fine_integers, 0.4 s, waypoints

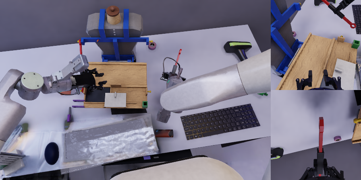R 431 -195 176, 59 -28 -76, 50 87 6, 14. L 477 88 179, 21 -80 -56, -98 -19 -10, 28. Camera 124 29 848, 38 -9 -92, -22 -98 0
43064,-19533,17639,6559,23494,-1561,1381,47723,8823,17937,18004,-15693,10551,2799

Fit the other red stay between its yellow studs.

45792,-15376,20716,2597,22930,-1330,0,47817,7317,16951,16126,-18276,7754,2728
